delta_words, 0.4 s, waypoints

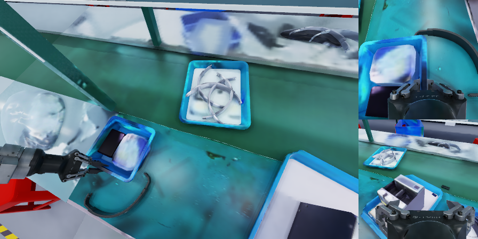R 389 231 -289, -1 59 81, 100 1 1, 102. L -331 456 36, 53 85 -2, -33 18 -93, 14. Camera 504, -12 90 42, 99 14 0

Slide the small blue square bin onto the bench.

L right 1 down 1 near 3 tipaway 0 close 14
